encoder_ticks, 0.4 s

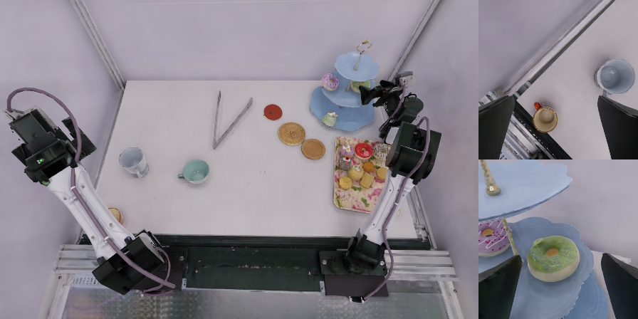R joints -23 135 83 64 -41 8, 604 -438 154, 94 31 16, 32 -95 -2, 81. L joints 42 61 78 -56 -4 -3, 198 497 302, 53 57 -63, 73 -69 -1, 86. Camera -178 14 941, 50 3 -86, 3 -100 -2
1784,3588,2993,2777,1584,2144,81,2521,2745,2938,1409,2007,2019,86

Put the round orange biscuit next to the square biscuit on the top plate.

1763,3551,2922,2820,1564,2149,81,2521,2745,2938,1409,2007,2019,86
